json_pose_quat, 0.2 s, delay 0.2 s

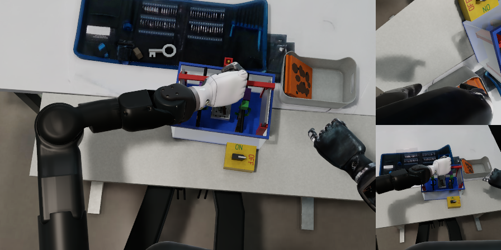R 447 -255 204, 24 8 -97, 43 88 18, 54, tips -34 79 169, -36 151 179, -33 94 115, -52 95 112, -70 99 108. L 559 -5 209, 71 4 -71, 6 -100 1, 16, tips 4 93 163, 5 135 175, 14 99 111, 32 102 111, 50 107 111. Camera 145 10 1279, 25 5 -97, 20 -98 0
{"right": {"position": [0.447, -0.255, 0.204], "rotation": [0.111, 0.231, 0.964, 0.066], "gripper": 0.054, "thumb": [-0.034, 0.079, 0.169], "index": [-0.036, 0.151, 0.179], "middle": [-0.033, 0.094, 0.115], "ring": [-0.052, 0.095, 0.112], "little": [-0.070, 0.099, 0.108]}, "left": {"position": [0.559, -0.005, 0.209], "rotation": [0.008, -0.924, -0.030, -0.382], "gripper": 0.016, "thumb": [0.004, 0.093, 0.163], "index": [0.005, 0.135, 0.175], "middle": [0.014, 0.099, 0.111], "ring": [0.032, 0.102, 0.111], "little": [0.050, 0.107, 0.111]}}

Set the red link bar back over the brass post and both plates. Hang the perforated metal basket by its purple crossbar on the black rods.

{"right": {"gripper": 0.060}, "left": {"position": [0.560, -0.005, 0.205], "rotation": [0.008, -0.927, -0.030, -0.374], "gripper": 0.000}}
